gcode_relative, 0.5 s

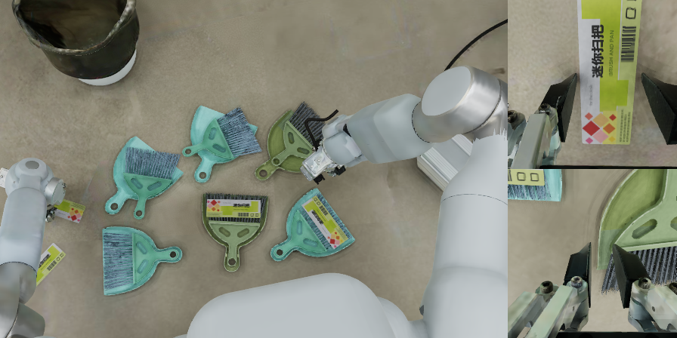R 423 -217 72, 14 6 -99, 90 41 15, 19. L 468 451 12, 5 14 -99, 85 -53 -3, 53. Camera 88 22 1473, 25 -5 -97, -20 -98 0

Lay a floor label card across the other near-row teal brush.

T1 G91 G1 X0.0 Y0.0 Z0.0 A0.0 B0.0 C0.0 S18.2
T2 G91 G1 X-0.2 Y0.6 Z0.7 A0.0 B0.2 C0.3 S37.9
